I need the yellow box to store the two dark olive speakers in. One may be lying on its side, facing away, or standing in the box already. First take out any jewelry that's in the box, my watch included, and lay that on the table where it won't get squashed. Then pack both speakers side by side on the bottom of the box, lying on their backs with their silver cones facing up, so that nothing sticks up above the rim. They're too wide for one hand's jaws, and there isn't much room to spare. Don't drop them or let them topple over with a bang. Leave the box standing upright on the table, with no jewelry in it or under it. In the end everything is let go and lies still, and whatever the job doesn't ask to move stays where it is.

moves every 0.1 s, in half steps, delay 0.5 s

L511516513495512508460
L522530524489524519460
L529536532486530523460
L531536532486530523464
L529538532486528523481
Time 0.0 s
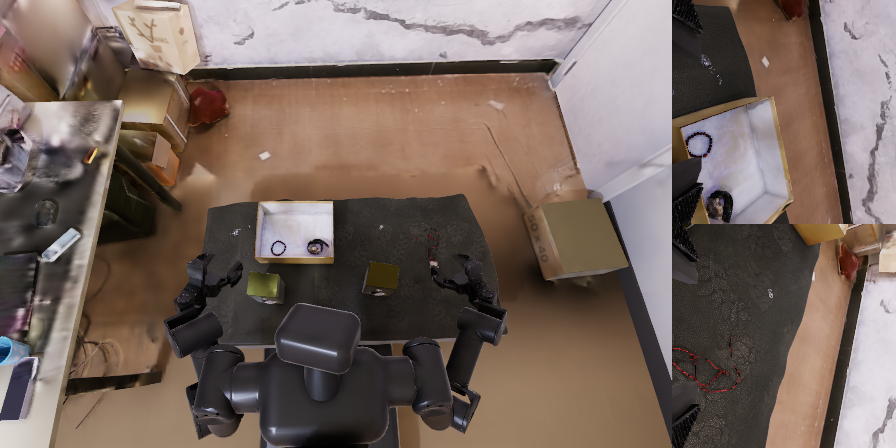C570 R602818335465558574590499544083e580773215 L414785329522557579596501472082e421776213

L529538532486528523490
L529536534488530525500
L529536534488530525500
L529536532486530523500
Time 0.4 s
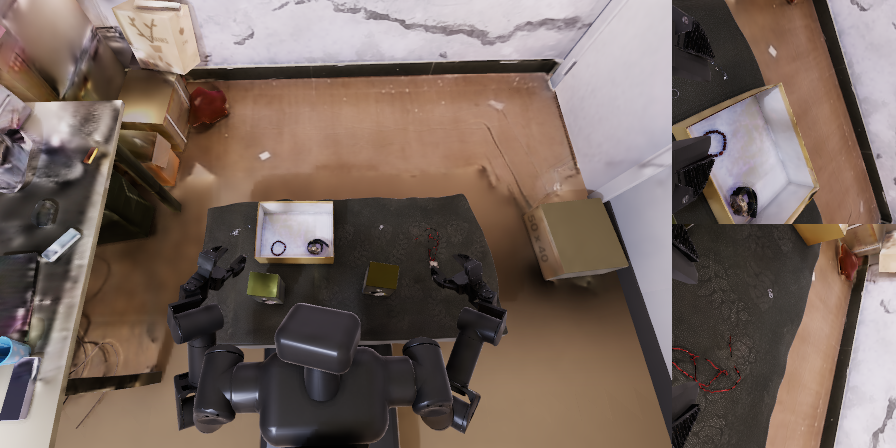C570 R602818335465558574590499544083e580773215 L418790334527566570590509457045e411773217

L529536532486530523500
L527534534488530523500
L527534534488530523500
L525534534488528525500
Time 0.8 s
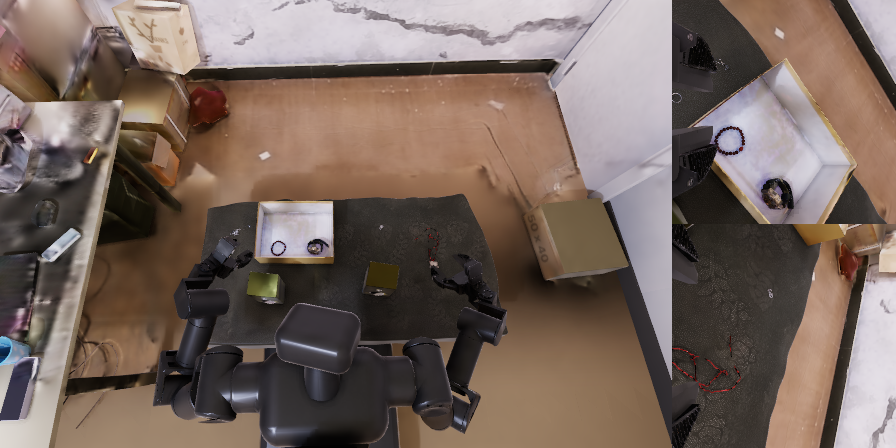C570 R602818335465558574590499544083e580773215 L424798340527577558577519439032e397767229

L527534534488528525500
L527534534486530525500
L525534536486530525500
L525532538488530523500
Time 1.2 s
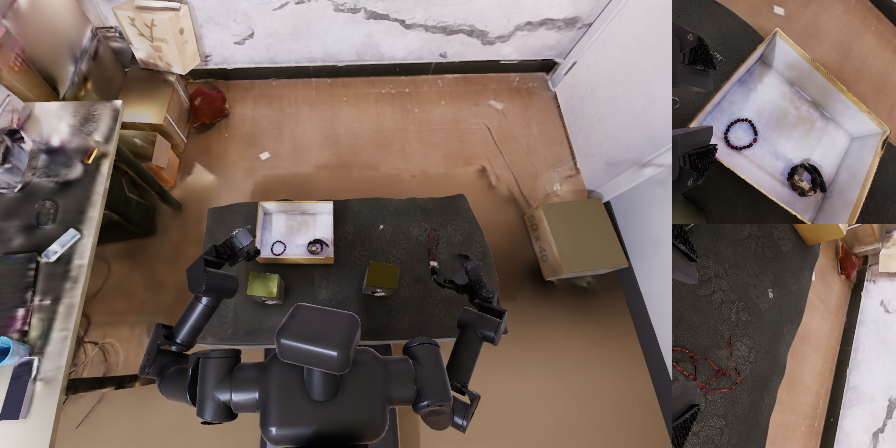C570 R602818335465558574590499544083e580773215 L430807347525587543557522421031e390760247

L529534536488530523500
L527536534488528523500
L527538534490526523500
L520550529491522519500
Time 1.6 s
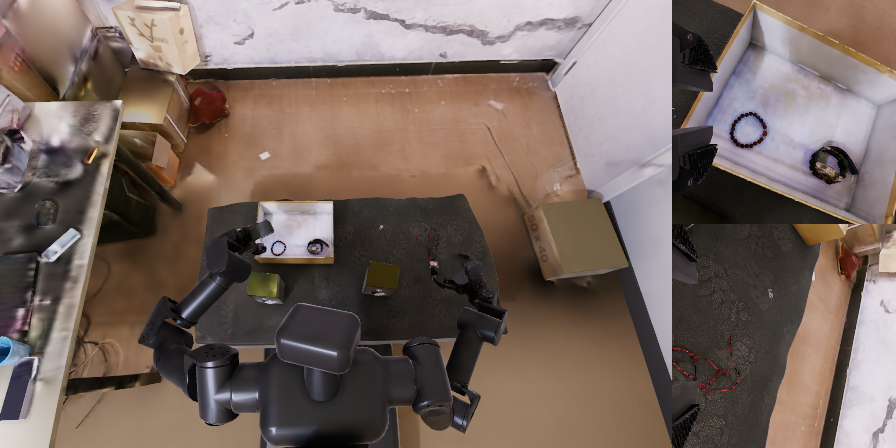C570 R602818335465558574590499544083e580773215 L434813352518594531539522410031e390755261

L518562523491518515500
L509542511495510508500
L506544506498504504500
L503558508500504502500
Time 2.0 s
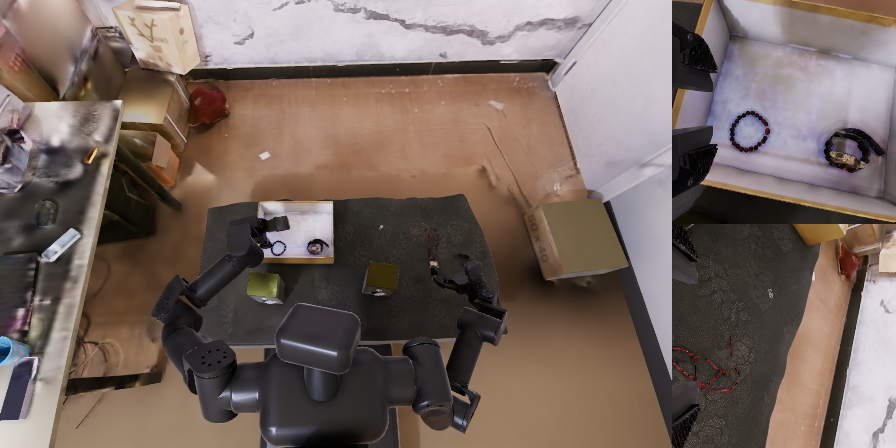C570 R602818335465558574590499544083e580773215 L440821358507598519516518403031e397752275

L504570500
L502560494
L502548496
L504540496
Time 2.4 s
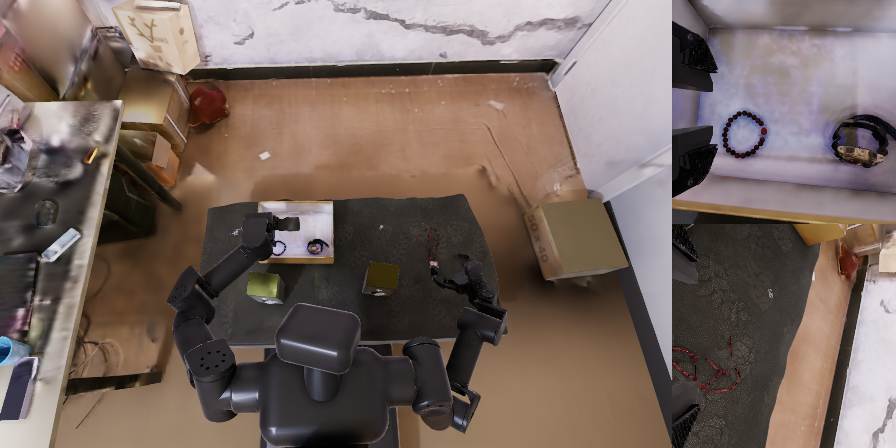C570 R602818335465558574590499544083e580773215 L442831362501599514505514401031e405752281

L504532498
L502526498
L502520498
L502516498
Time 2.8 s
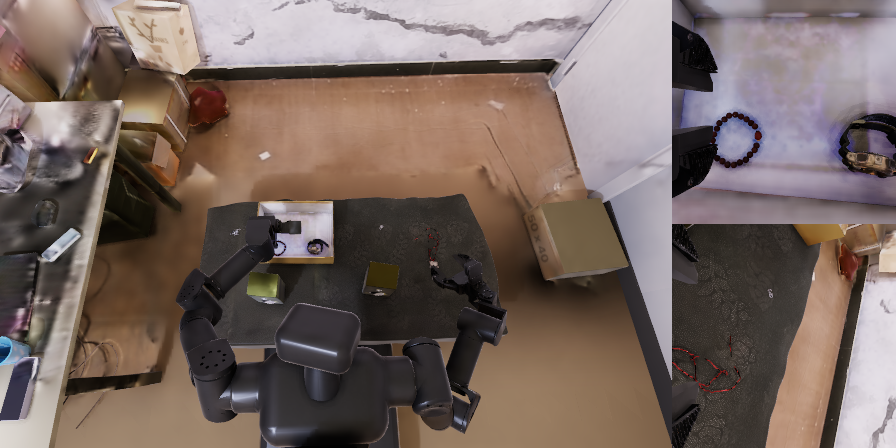C570 R602818335465558574590499544083e580773215 L442843363500599514503514401031e409755281

L504514498
L502514498
L502514498
L502514498
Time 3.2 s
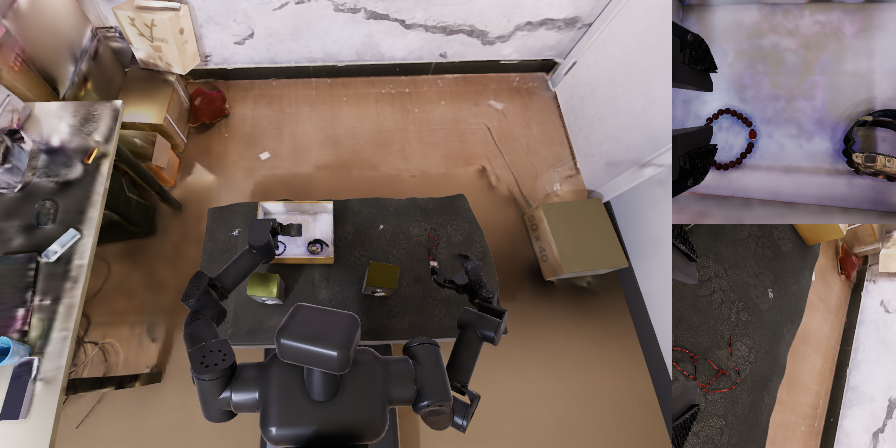C570 R602818335465558574590499544083e580773215 L442848363500599514503514401031e411757281

L504510498
L504506498
hold
hold
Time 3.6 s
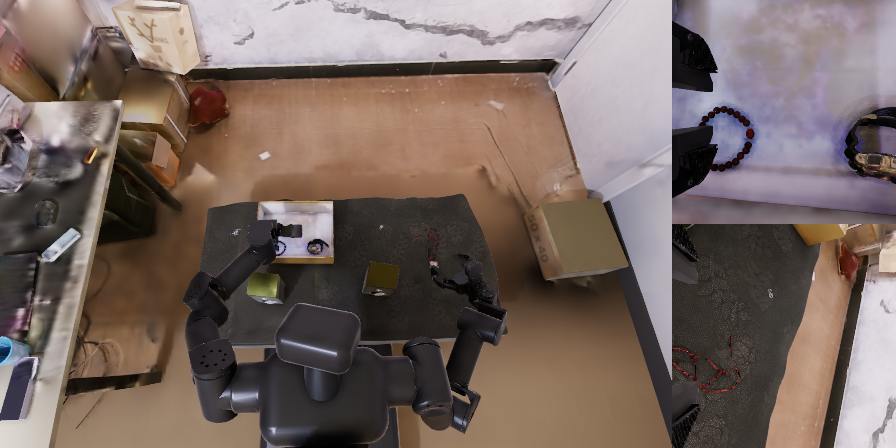C570 R602818335465558574590499544083e580773215 L442851363500599514503514401031e413758281

hold
L502506500
L502510500
L502512500
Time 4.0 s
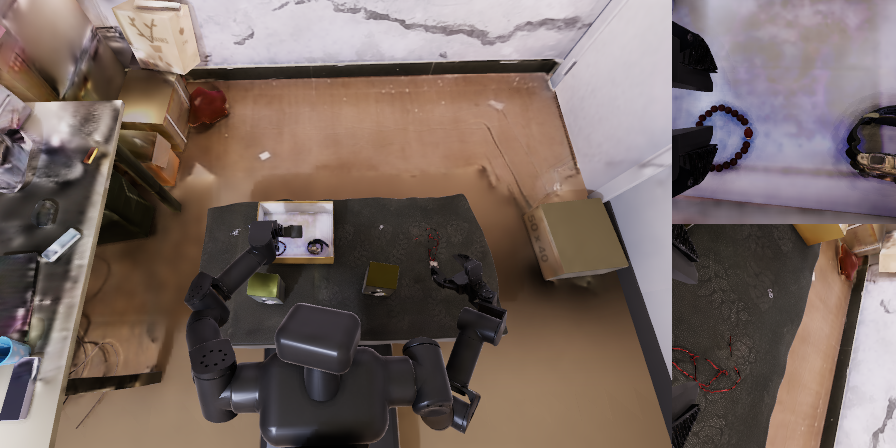C570 R602818335465558574590499544083e580773215 L443852362500599514503514401031e413758281

L502508500
L502508500
L500510500
L500510500
L500510500
L502510500
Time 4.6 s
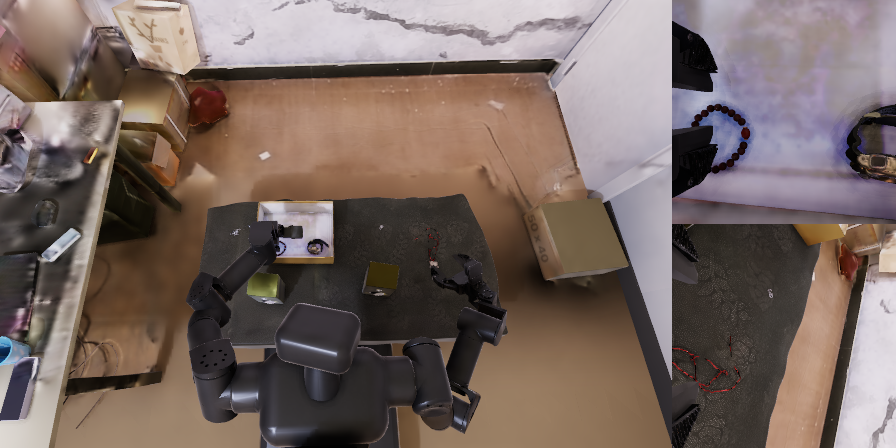C570 R602818335465558574590499544083e580773215 L443854363500599514503514401031e414758281

L502508498
L502508498
L500510500
L500512500
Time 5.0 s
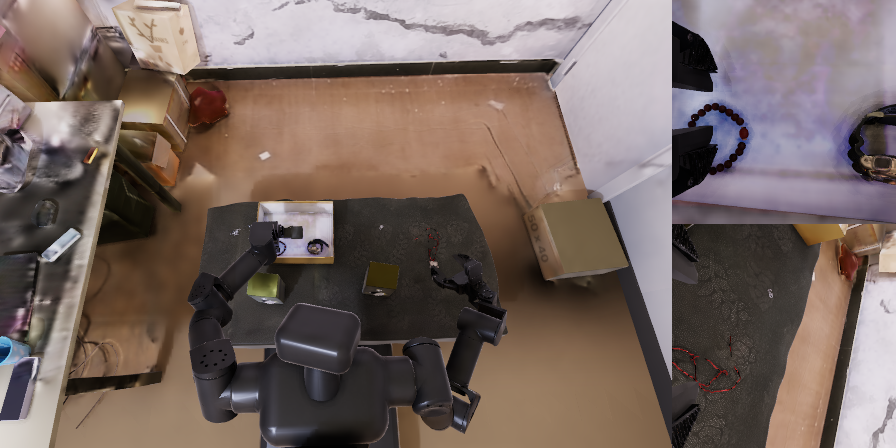C570 R602818335465558574590499544083e580773215 L443855363500599514503514401031e415759281

L500512500
L500500500
hold
hold
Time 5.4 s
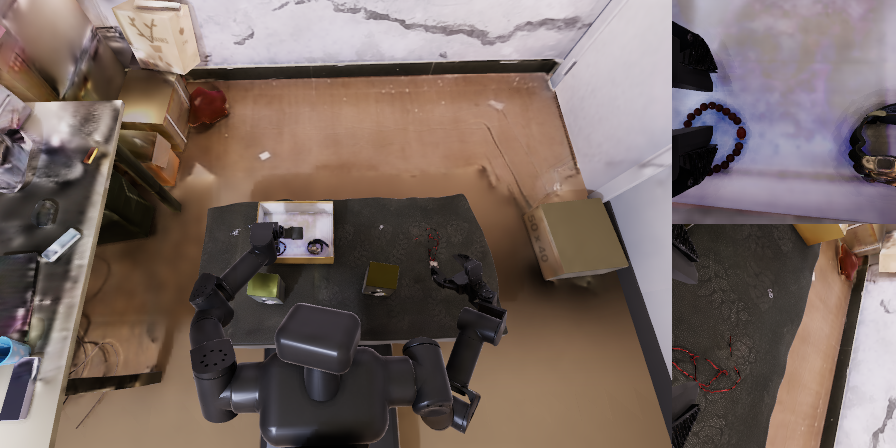C570 R602818335465558574590499544083e580773215 L443857363500599514503514401031e416759281

hold
hold
L498500500500500502485
L498502500498500502485
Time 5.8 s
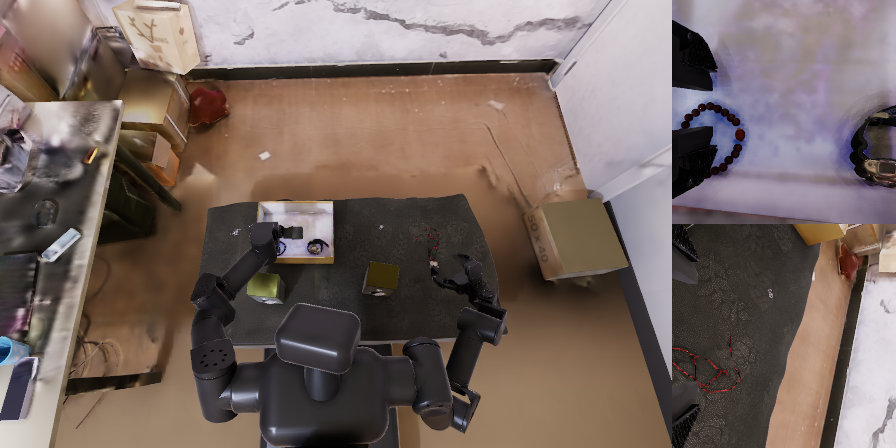C570 R602818335465558574590499544083e580773215 L443857363501599514503514401032e417759282

L498502502500500502472
L498502504502500502477
L498500498502500502485
L498500496500500500494
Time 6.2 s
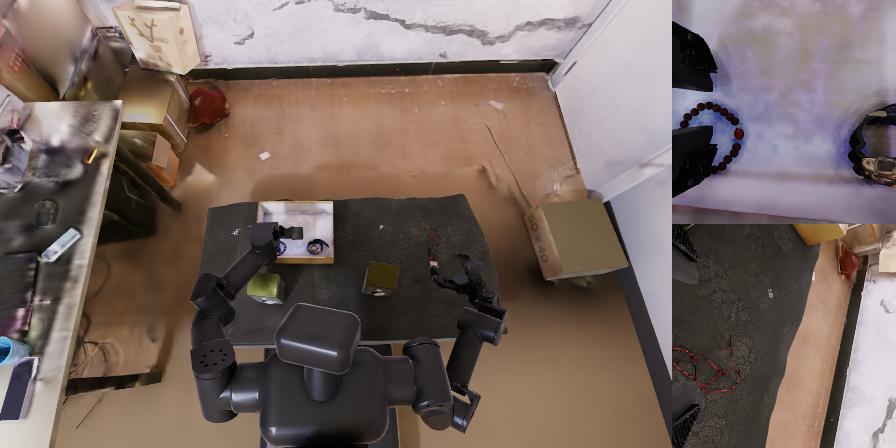C570 R602818335465558574590499544083e580773215 L443857363500599514503514401029e417759282

L498500496500500500494
L500500498498500500494
L500486500
L500470500
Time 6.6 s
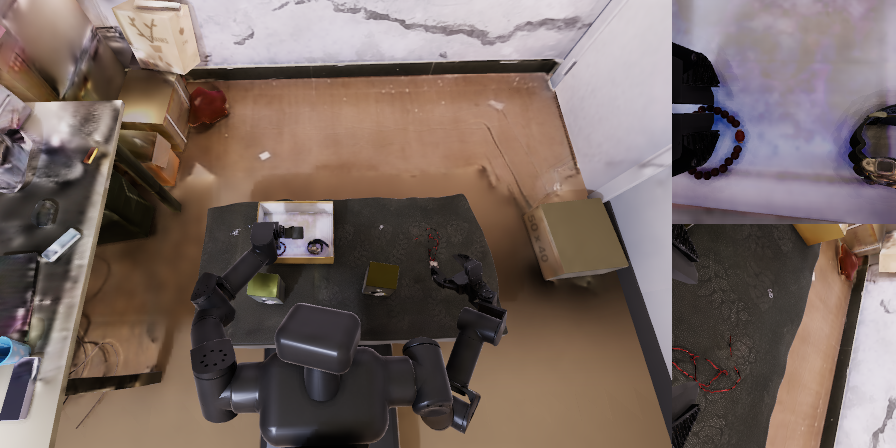C570 R602818335465558574590499544083e580773215 L443857363499599514503514401007e417759282

L500436506
L500414506
L501396510
L501388510
